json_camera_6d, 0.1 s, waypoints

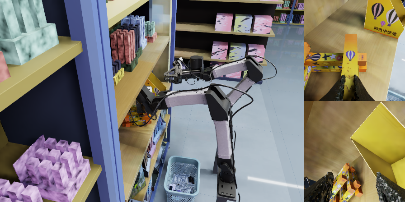R 83 -142 1423, -99 11 2, 6 38 92, 56. L -39 20 1270, -18 -4 98, 98 -10 18, 12. Camera 783, 0 -85 -53
{"right": {"position": [0.083, -0.142, 1.423], "rotation": [-0.094, -0.919, 0.382, 0.061, 0.378, 0.924], "gripper": 0.056}, "left": {"position": [-0.039, 0.020, 1.270], "rotation": [-0.087, -0.994, -0.061, 0.980, -0.096, 0.175], "gripper": 0.012}}

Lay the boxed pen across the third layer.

{"right": {"position": [0.083, -0.140, 1.427], "rotation": [-0.095, -0.928, 0.361, 0.069, 0.356, 0.932], "gripper": 0.056}, "left": {"position": [-0.038, 0.027, 1.277], "rotation": [-0.097, -0.993, -0.072, 0.981, -0.107, 0.160], "gripper": 0.000}}
